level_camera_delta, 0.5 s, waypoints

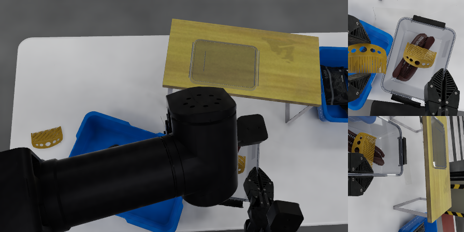R 229 741 111, 8 57 81, 99 5 -13, 4. L 70 688 128, 0 100 1, 15 1 -99, 55. Camera 869, 4 94 33, 100 -4 0

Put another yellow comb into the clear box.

R500500500500500500496 L588506527500507500487
